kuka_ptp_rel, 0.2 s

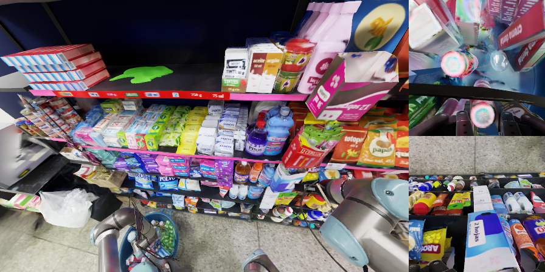R joints 44 -126 111 -95 -71 -42, 374 -361 1200, 46 0 -89, 1 100 0, 87. L joints 139 19 84 -193 -90 45, 168 693 178, 1 1 -100, -7 100 1, 33. Camera 80 -16 1773, 69 16 -70, 15 -99 -8

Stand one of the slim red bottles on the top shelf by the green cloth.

L: PTP_REL {A1 0.01, A2 -1.56, A3 2.15, A4 -0.52, A5 -0.03, A6 0.01}
L: GRIP(0.0)
